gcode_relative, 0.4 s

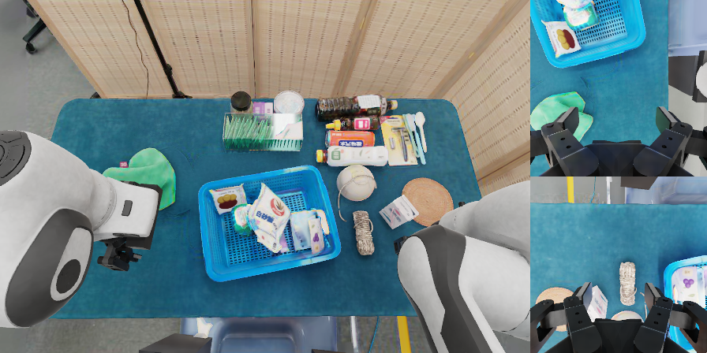R 355 -300 251, -1 0 -100, -10 100 0, 60. L 326 254 317, 0 -2 -100, -100 -2 0, 85. Camera 243 14 875, 36 3 -93, 10 -100 1

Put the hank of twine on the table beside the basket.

T1 G91 G1 X-0.1 Y0.6 Z-0.3 A0.0 B0.0 C0.0 S59.9
